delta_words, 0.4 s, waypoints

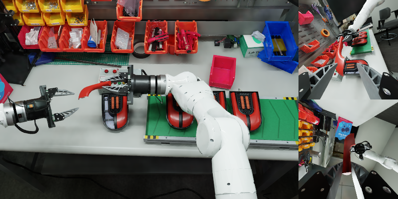R -181 721 558, -99 -10 -3, 0 27 -96, 18. L -299 760 509, 87 30 40, 23 47 -85, 50. Camera 965, -3 83 56, 100 4 0

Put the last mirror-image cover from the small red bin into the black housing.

R left 13 down 22 near 12 tipaway 2 ccw 2 tipright 4 close 14 L right 19 down 1 away 6 tipaway 2 cw 2 open 1
